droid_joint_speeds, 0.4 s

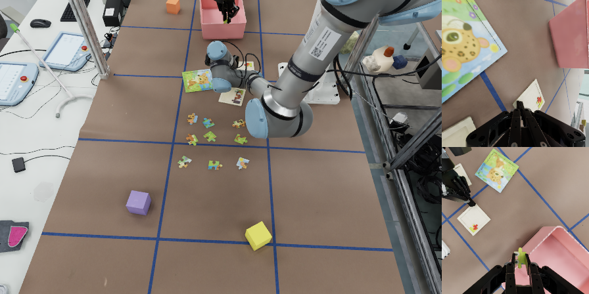R joints 38 -75 117 -95 115 12, 395 -289 143, 0 0 -100, 75 -66 0, 27. L joints -27 -135 -66 -144 -132 -59, 346 -34 19, -28 -51 -81, -38 -72 58, 5. Camera 397 1098 1017, 0 -57 -82, -100 -3 2

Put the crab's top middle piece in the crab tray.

[-0.29, 0.19, -0.12, 0.02, -0.18, 1.75, 0.81, 0.00, 0.00, -0.01, 0.01, 0.00, 0.00, 0.94]
